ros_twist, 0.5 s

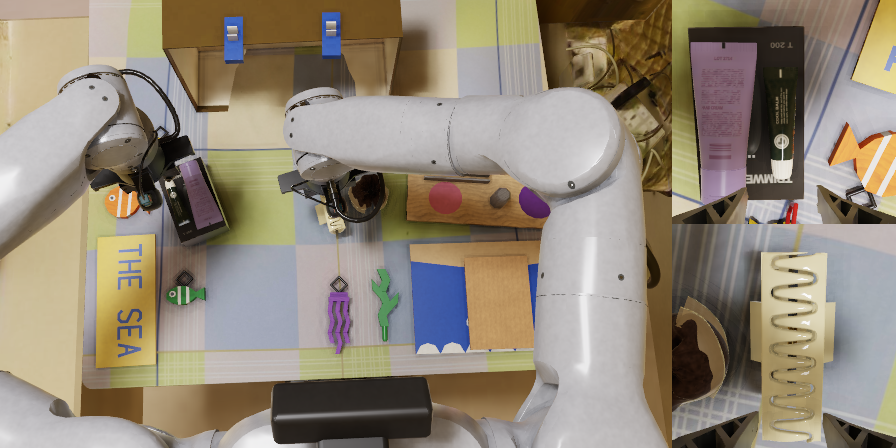R 377 10 84, 0 0 -100, -21 98 0, 24. L 383 261 160, 0 0 -100, -33 94 -1, 26. Camera 91 11 1116, 22 -1 -98, -5 -100 0

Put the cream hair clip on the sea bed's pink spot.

right_twist: {linear: {x: -0.015, y: -0.002, z: -0.018}, angular: {x: 0.00, y: 0.00, z: 0.02}}
right_gripper: {position: 0.046}
left_twist: {linear: {x: 0.000, y: 0.000, z: 0.000}, angular: {x: 0.00, y: 0.00, z: 0.00}}
left_gripper: {position: 0.026}
